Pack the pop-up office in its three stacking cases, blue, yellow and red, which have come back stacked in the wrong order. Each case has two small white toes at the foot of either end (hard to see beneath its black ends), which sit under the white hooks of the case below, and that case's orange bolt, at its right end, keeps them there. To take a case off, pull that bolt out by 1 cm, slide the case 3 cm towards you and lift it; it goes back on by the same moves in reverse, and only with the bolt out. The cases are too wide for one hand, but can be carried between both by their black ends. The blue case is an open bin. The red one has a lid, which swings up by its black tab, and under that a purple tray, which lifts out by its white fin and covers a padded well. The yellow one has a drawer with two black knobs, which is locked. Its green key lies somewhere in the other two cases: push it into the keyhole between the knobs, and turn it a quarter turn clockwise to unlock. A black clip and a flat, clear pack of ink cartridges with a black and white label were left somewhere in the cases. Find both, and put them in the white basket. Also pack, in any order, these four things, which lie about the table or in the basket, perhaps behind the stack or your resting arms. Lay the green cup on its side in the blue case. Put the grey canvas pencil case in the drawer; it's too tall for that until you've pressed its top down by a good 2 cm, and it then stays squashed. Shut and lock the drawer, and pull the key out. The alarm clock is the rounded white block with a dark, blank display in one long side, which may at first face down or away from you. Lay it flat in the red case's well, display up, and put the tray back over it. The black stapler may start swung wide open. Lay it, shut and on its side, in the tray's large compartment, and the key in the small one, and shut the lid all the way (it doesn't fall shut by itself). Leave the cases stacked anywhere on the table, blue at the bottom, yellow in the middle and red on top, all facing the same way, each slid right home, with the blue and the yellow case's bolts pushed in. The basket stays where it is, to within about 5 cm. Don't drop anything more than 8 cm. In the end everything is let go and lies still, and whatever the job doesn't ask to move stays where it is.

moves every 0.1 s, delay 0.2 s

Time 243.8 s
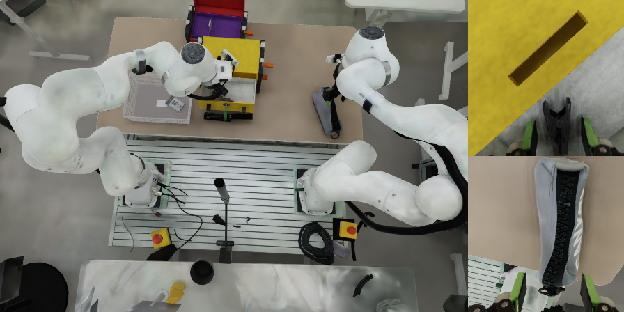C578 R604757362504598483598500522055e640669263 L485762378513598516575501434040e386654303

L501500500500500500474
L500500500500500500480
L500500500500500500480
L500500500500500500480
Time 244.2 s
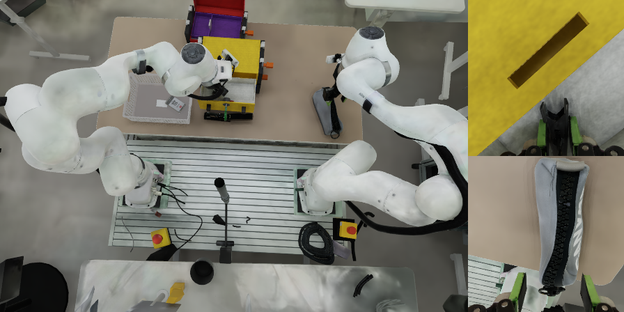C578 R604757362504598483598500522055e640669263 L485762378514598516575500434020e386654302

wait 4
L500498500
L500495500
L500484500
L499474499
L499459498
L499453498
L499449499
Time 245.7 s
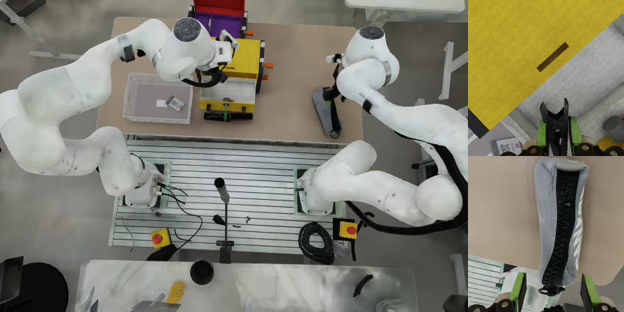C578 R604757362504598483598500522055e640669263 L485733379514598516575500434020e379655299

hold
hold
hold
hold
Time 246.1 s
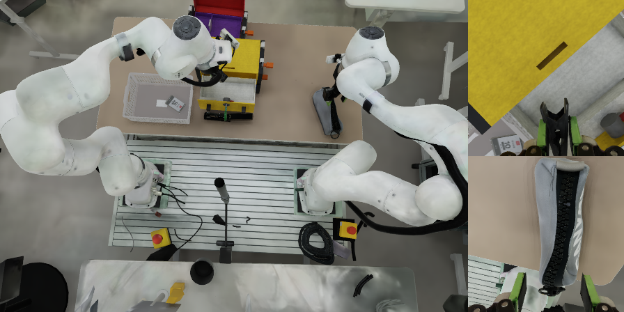C578 R604757362504598483598500522055e640669263 L485734378514598516575500434020e377656298

L492499496
L486499493
L474500487500499500490
L469501485
L467501483501498500490
L468500485501498500490
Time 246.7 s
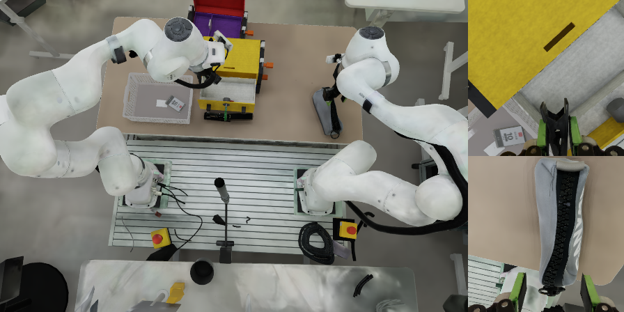C578 R604757362504598483598500522055e640669263 L476734374513598515575500434020e370658295

L467502485500498500490
L466502485500498500490
L479502491
L479505495501498500490
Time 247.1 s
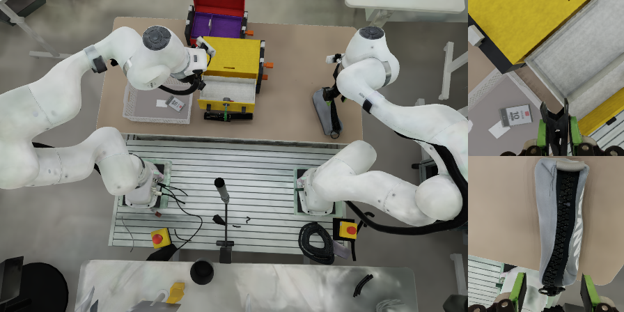C578 R604757362504598483598500522055e640669263 L462735369513598515577500436020e358663288

L474509498
L468510497
L469512501501498499490
L472517507
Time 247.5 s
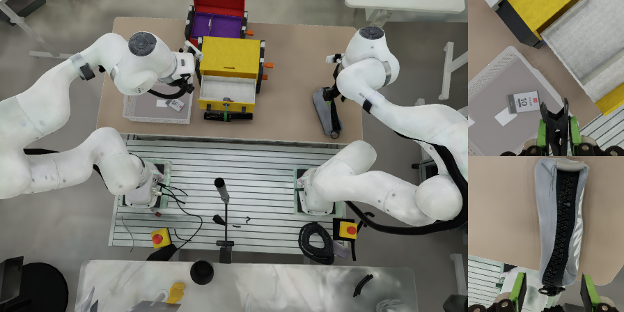C578 R604757362504598483598500522055e640669263 L454737368513598516578500438020e352667283

L474518510500498500490
L476518512
L476519516501499500490
L476522518501498500490
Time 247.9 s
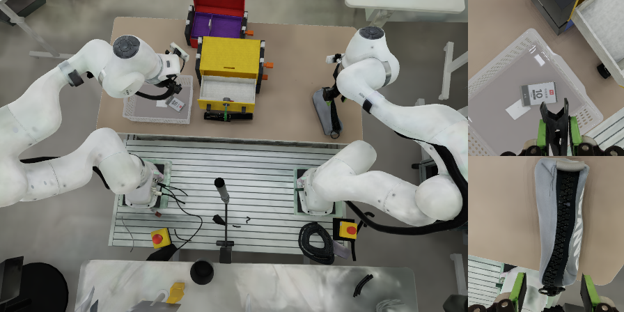C578 R604757362504598483598500522055e640669263 L442743371513598516580500440020e347672277

L485515512
L486514512
L482518515501499501490
L475524520
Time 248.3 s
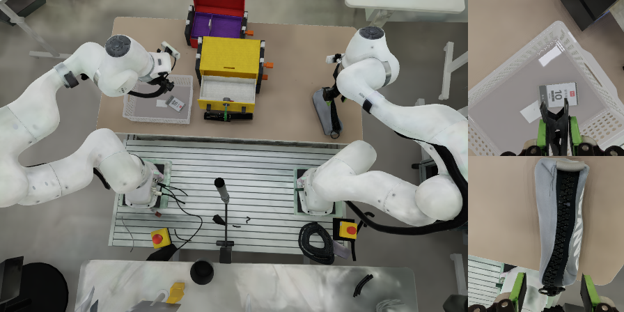C578 R604757362504598483598500522055e640669263 L434750376512598516581500442020e347672276

L485516513501499500490
L487515512
L483519514500499500490
L478525517500498500490
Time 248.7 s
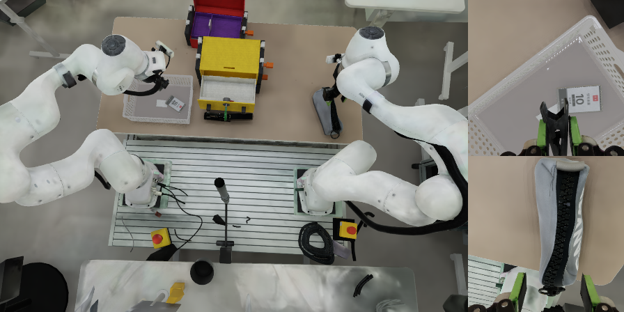C578 R604757362504598483598500522055e640669263 L426757383511598517582500443020e350670277

L486529512
L494533507
L498524503
L500523502e503495513
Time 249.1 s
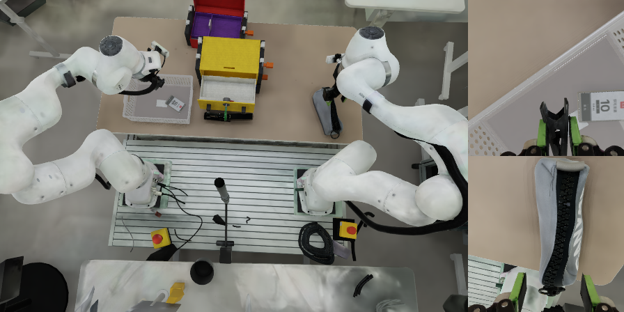C578 R604757362504598483598500522055e640669263 L420769388511598517583500445020e353667280

L500526501e505494517
L501537500
L502534501
L501523502
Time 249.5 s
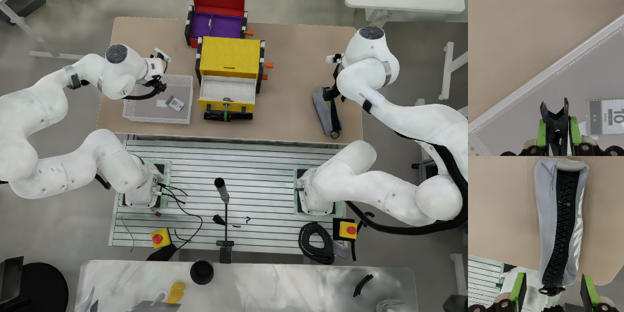C578 R604757362504598483598500522055e640669263 L420780388511598517583500444020e356664287

L501515501
L501506501
L501502500
hold
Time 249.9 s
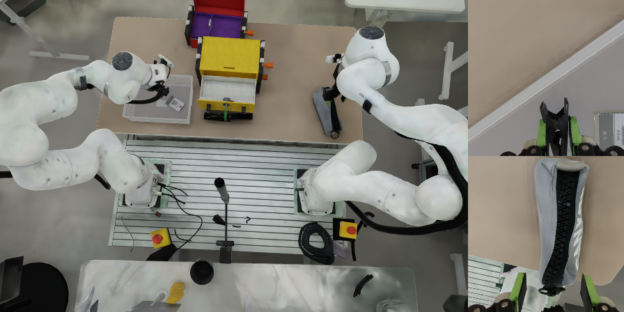C578 R604757362504598483598500522055e640669263 L420787388511598517583500444020e361661292

hold
L501501500500500500516
L501501500500500500516e493503502
L500500500500500500516e493503501
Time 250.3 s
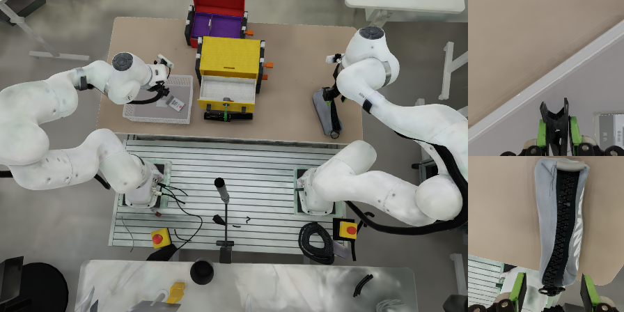C578 R604757362504598483598500522055e640669263 L420787388511598517583500444020e361661293

L500499500500500499510
L499494499
L500489499
L500474499
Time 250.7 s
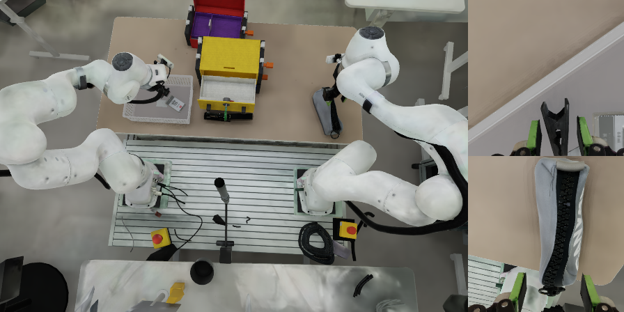C578 R604757362504598483598500522055e640669263 L420787388512598517583500444036e358662292

L499463500
L499454499
L499453499
L500472499
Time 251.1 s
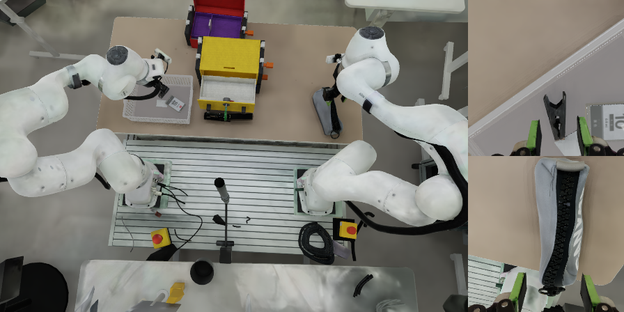C578 R604757362504598483598500522055e640669263 L420773388512598518583500444036e353666285

L500491499
L501505499
hold
hold
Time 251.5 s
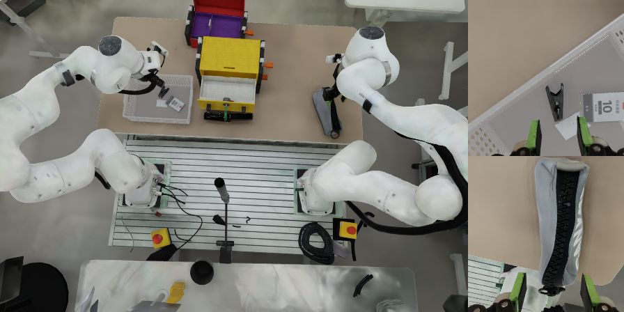C578 R604757362504598483598500522055e640669263 L420766388512598517583500444036e349670281

hold
hold
hold
hold
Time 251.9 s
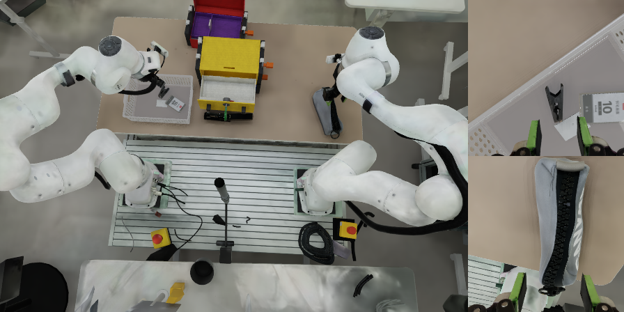C578 R604757362504598483598500522055e640669263 L420766388512598517583500444036e349669281

hold
hold
R501505503
R501510505
R502519506500501500500
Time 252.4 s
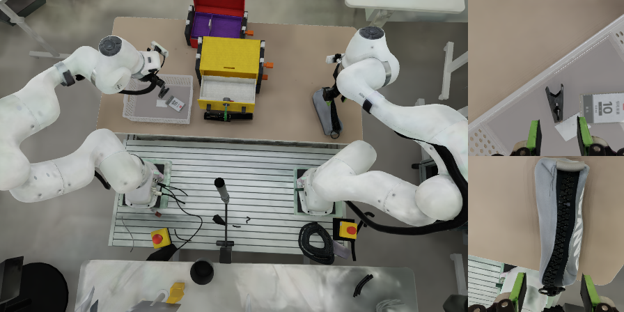C578 R604757362503598483598500522055e639669264 L420766388512598517583500444036e349670281

R501524504
R501528502
R501528500
R501518500
